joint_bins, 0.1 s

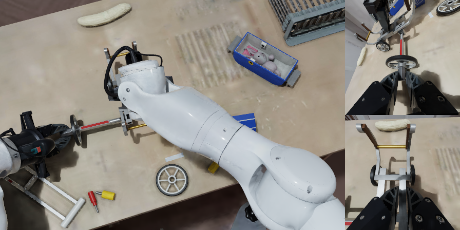R joints -30 -89 25 -44 100 40 -53, 611 -11 57, 44 0 -90, 0 -100 0, 14. L joints 58 -63 -74 -57 24 -23 -65, 555 189 45, 36 -64 -68, -89 0 -47, 15. Camera 175 26 1003, 35 -9 -93, -26 -97 0

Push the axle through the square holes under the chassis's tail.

128 128 128 128 128 128 128 0 128 128 128 128 128 128 128 0
